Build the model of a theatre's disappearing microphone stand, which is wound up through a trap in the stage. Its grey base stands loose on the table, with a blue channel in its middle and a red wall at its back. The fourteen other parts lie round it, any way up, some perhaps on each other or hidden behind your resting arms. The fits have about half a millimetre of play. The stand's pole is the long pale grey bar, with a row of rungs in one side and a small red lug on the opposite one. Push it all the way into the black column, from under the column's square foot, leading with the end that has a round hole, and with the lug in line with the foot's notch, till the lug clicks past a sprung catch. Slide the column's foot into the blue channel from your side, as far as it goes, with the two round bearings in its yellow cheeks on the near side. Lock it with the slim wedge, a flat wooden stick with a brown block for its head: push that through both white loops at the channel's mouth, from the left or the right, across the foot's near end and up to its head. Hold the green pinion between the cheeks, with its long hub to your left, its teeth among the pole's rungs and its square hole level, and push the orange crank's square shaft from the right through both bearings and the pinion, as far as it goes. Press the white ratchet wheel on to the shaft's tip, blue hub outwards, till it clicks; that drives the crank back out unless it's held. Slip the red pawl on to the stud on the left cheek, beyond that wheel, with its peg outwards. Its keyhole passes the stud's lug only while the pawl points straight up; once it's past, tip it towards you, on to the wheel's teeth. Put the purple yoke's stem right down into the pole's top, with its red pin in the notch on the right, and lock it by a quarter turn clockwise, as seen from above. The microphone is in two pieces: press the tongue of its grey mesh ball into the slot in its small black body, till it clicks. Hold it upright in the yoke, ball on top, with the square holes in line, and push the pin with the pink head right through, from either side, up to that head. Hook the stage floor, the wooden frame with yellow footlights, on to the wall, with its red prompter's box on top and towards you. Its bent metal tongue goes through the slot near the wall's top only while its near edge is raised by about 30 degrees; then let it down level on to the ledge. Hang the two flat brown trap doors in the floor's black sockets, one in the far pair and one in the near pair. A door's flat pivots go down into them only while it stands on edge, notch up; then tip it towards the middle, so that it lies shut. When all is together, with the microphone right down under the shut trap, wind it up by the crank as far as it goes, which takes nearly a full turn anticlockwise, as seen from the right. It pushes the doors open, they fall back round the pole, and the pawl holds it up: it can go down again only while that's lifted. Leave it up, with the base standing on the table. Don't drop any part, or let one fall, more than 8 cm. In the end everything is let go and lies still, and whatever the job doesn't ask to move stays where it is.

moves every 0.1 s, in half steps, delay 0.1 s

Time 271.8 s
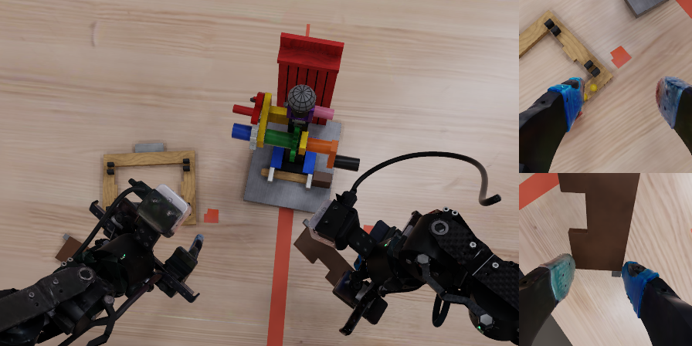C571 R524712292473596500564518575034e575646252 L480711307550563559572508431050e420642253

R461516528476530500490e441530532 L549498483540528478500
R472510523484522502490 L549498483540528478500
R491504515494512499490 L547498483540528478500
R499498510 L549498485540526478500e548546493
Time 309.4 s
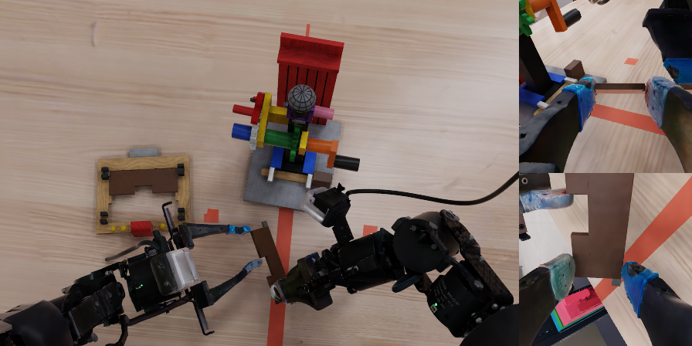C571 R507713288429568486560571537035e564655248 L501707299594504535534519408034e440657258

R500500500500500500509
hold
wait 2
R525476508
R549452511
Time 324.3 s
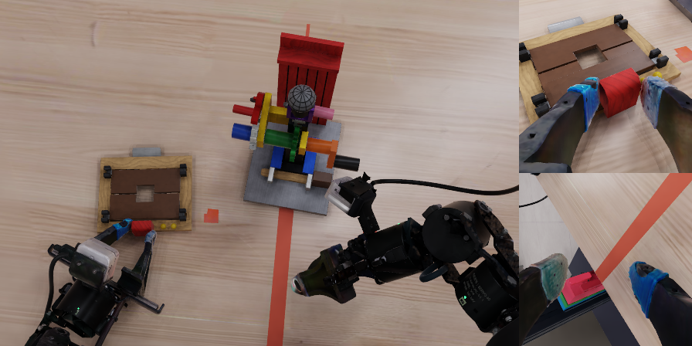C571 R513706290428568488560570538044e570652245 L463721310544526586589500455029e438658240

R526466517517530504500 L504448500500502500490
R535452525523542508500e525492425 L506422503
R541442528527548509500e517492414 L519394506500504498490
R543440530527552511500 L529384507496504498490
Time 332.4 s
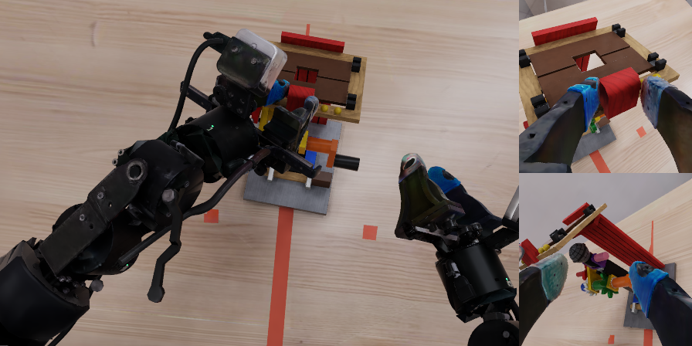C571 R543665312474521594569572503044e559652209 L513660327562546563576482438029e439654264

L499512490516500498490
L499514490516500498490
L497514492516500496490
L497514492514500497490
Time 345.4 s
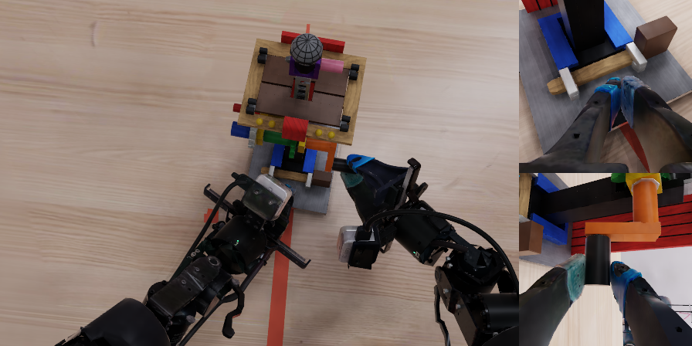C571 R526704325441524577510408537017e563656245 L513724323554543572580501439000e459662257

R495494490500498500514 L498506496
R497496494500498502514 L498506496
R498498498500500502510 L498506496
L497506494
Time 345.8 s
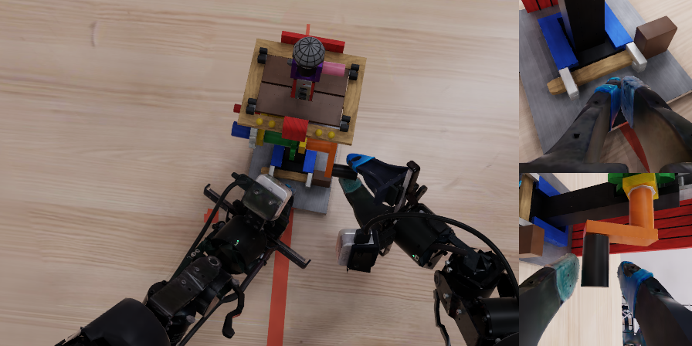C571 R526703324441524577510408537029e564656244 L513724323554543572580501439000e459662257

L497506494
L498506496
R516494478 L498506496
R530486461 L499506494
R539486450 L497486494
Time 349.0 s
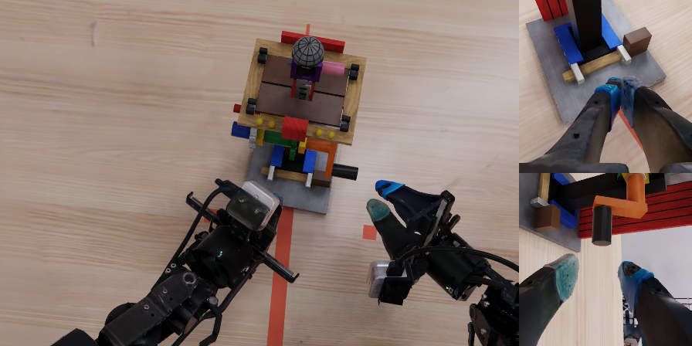C571 R534700314441525577510408537029e572652234 L508712316554546571579501439000e444661247

R519492474500500500530 L483486476500500500540
R525492469498498498517 L479486470498500500540
R524492475 L481492470496500500529
R518494480 L484492480498498500516
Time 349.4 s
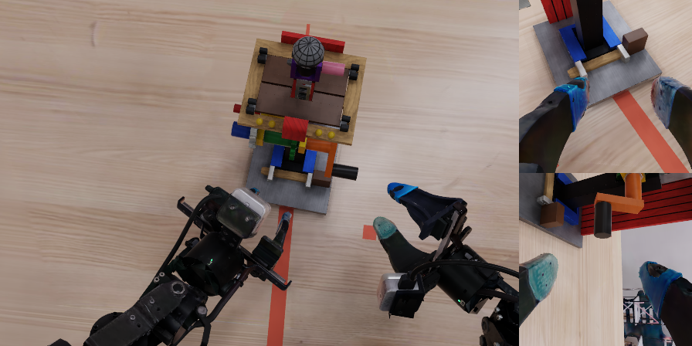C571 R537698310440525576510408538058e574650231 L505708313554545571579501439053e441660245

R511498487 L490498485498498500506
R509498489 L493498487
R509496491 L493496487
R513498489 L491498487
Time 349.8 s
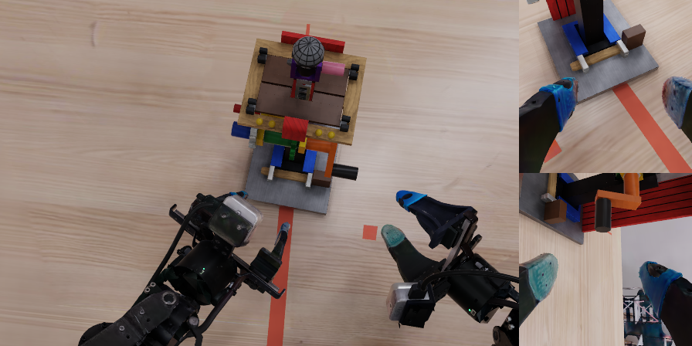C571 R539698307440525576510408538058e576648229 L504707311554544572579501439058e438658242

R511496489 L491498487
R511496487 L491498487
R509498489 L493498489
R506500495 L495502492
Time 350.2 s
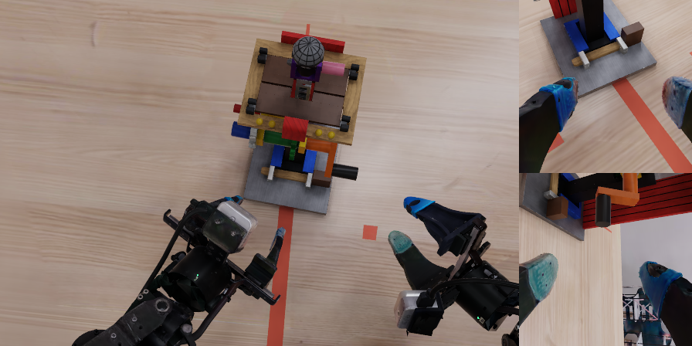C571 R541697305440525576510408538058e577647228 L502706309554544571579501439058e436658241

L498502496
L498504496
L498504496
L498504496
L498502498
hold
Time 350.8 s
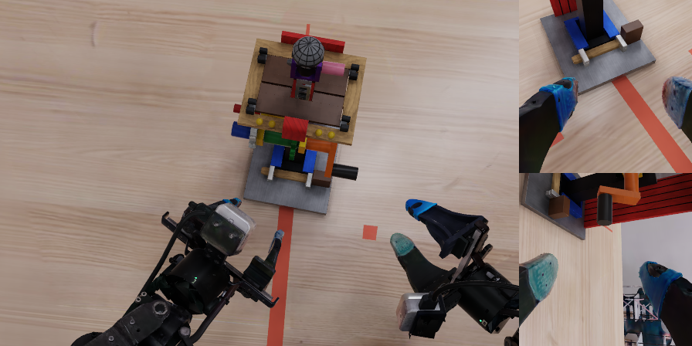C571 R541697305440525576510408538058e577647227 L502706308554545571580501439058e436657241

hold
hold
hold
hold
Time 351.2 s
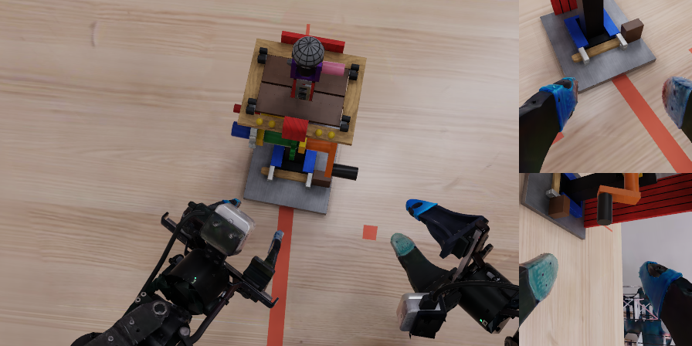C571 R541697305440525576510408538058e577647227 L502706308554545571580501439058e436657241

hold
hold
hold
hold
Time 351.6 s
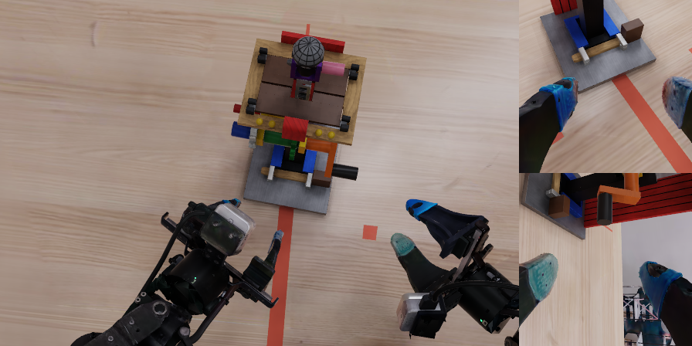C571 R541697305440525576510408538058e577647227 L502706308554545571580501439058e436657241

hold
hold
hold
hold
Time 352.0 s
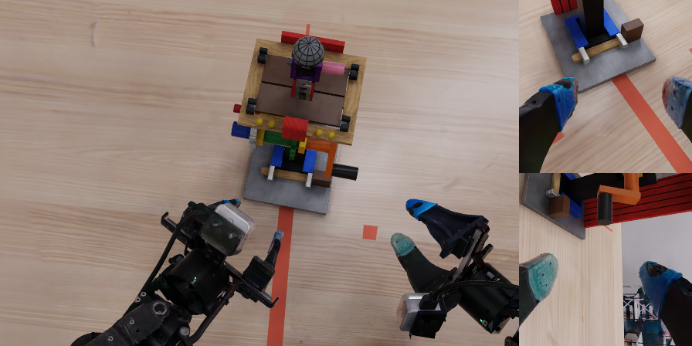C571 R541697305440525576510408538058e577647227 L502706308554545571580501439058e436657241

done
